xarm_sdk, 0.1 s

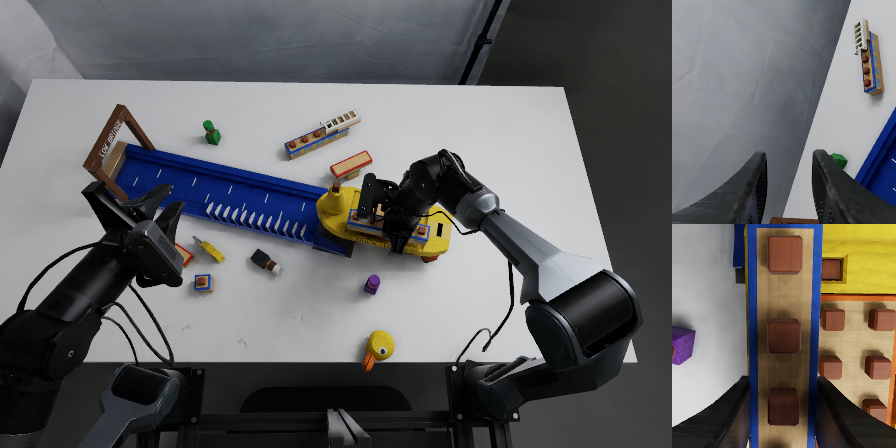R 293 -123 122, 5 16 -99, 97 -24 1, 31. L 237 217 347, 89 -31 -34, -43 -30 -86, 25. Camera -6 2 851, 38 -2 -92, -1 -100 2
right.set_servo_cartesian([293.0, -123.2, 122.0, 179.4, -9.4, 76.3])
right.set_gripper_position(265)
left.set_servo_cartesian([236.7, 216.7, 347.5, -111.5, -23.2, -100.3])
left.set_gripper_position(209)

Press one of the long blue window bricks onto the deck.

right.set_servo_cartesian([293.4, -122.5, 117.0, 179.8, -9.6, 76.4])
right.set_gripper_position(0)
left.set_servo_cartesian([236.6, 216.5, 347.4, -111.5, -23.3, -100.3])
left.set_gripper_position(207)
